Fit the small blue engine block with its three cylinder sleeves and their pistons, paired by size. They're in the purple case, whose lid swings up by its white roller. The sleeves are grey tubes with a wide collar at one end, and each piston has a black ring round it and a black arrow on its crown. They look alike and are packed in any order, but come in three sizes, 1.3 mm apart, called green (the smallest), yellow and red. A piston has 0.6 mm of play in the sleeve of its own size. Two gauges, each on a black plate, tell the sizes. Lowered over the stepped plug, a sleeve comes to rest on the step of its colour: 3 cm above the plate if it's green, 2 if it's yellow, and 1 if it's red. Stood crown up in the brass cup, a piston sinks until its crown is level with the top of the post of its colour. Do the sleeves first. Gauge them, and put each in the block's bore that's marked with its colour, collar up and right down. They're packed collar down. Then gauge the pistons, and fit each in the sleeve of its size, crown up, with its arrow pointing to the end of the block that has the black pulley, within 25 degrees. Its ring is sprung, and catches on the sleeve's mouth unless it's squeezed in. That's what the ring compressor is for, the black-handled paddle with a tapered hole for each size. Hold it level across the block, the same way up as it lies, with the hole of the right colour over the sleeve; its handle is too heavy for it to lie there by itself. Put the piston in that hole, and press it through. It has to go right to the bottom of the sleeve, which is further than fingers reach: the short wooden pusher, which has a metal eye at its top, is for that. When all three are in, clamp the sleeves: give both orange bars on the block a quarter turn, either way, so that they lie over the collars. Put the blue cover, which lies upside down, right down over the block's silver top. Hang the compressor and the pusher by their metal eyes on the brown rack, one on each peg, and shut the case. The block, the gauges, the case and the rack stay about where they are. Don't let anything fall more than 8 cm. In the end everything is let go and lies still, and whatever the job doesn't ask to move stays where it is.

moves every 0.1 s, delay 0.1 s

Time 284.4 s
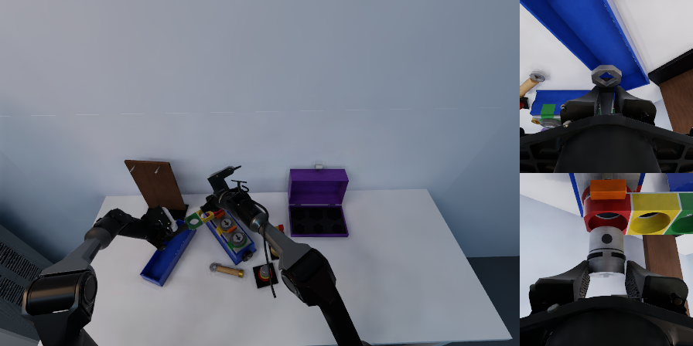C549 R462689388454564562419500441036 L425708353538587531438499579018

hold
hold
hold
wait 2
R501502501499500500490 L500499501499500499490
R501506501498500500490 L499499501498500498490
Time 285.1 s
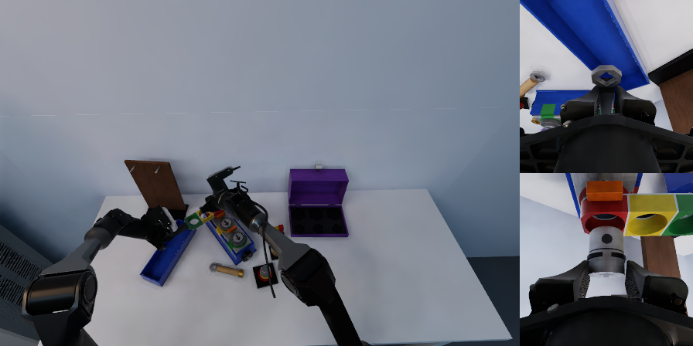C549 R462690388454565561420500441036 L425708353538587531438499579018

R502509502497500499490 L499499501498500497490
R503508502497501499490
R503508503497501498490 L500499501498500498490
R503507503497501498490 L500499500497500498490
R503508503497501498490 L500499500496500497490
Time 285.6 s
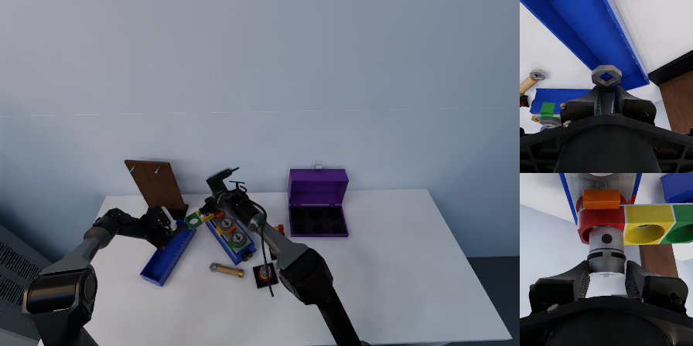C549 R461692388455567559420499440036 L425708354539587530438501578018

R504508502 L500499500497500498490
R504510502497501498490
R503511502497501498490 L500499500498500499490
R503511502497501498490 L500499500498499498490
R502511502497501498490
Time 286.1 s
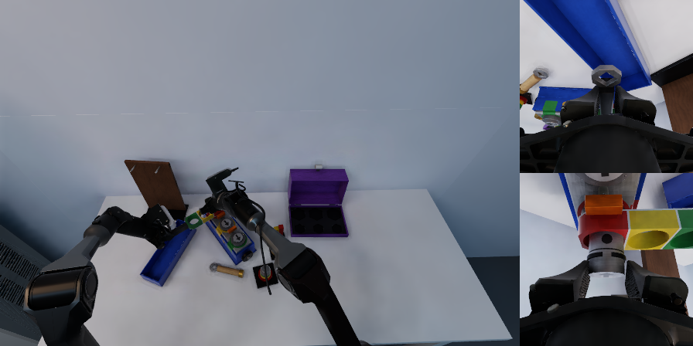C549 R461695389457570557420499440036 L425708354542587527439505579018

R502511502497501498490
R502509501
R502507501 L500500501
R502507501 L499499502
R501507501500501501490 L499500503501500501490
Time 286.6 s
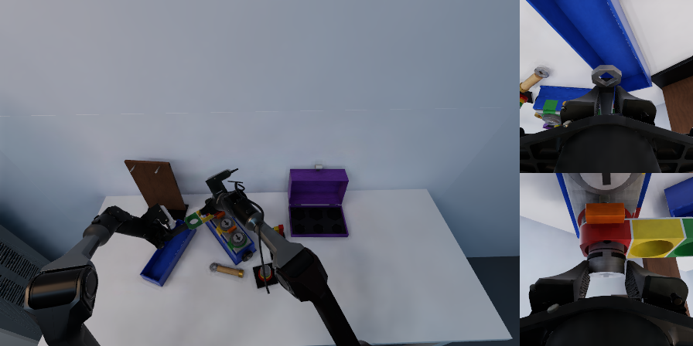C549 R461697389458571556420499440036 L425708353542587526438506578018

R501507501 L499500503
R502508500504501503490 L499501503504500503490
R502506499507501506490 L499502502506500504490
R502505499509501507490 L499503501506500505490
R502507498507500506490 L499504500505500504490
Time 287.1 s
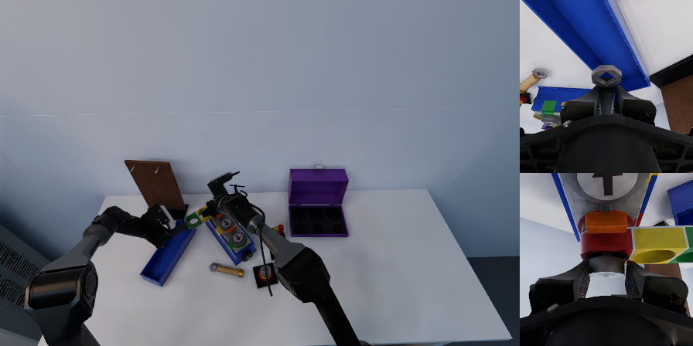C549 R461700389455567559420499441036 L425708354541587528438504578018

R502505498504500503490 L499502500504500503490
R502500498503500502490 L499501500503500502490
R502500498
R502500499
R502500499
